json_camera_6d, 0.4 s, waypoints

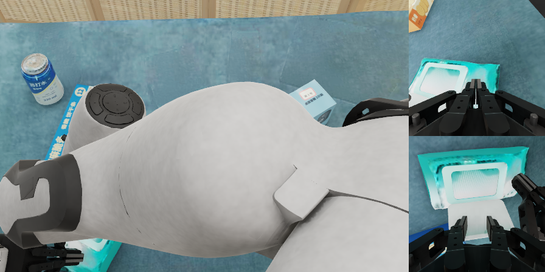R -225 103 794, -37 43 82, -45 70 -56, 30. L -235 215 795, 66 18 73, -16 98 -10, 1. Camera 845, 0 -47 -88
{"right": {"position": [-0.225, 0.103, 0.794], "rotation": [0.815, 0.576, 0.066, -0.446, 0.697, -0.562], "gripper": 0.030}, "left": {"position": [-0.235, 0.215, 0.795], "rotation": [0.736, 0.051, -0.675, -0.162, 0.981, -0.102], "gripper": 0.001}}

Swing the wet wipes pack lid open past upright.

{"right": {"position": [-0.235, 0.100, 0.801], "rotation": [0.811, 0.581, 0.065, -0.444, 0.686, -0.577], "gripper": 0.030}, "left": {"position": [-0.239, 0.224, 0.799], "rotation": [0.747, 0.054, -0.663, -0.172, 0.978, -0.115], "gripper": 0.000}}
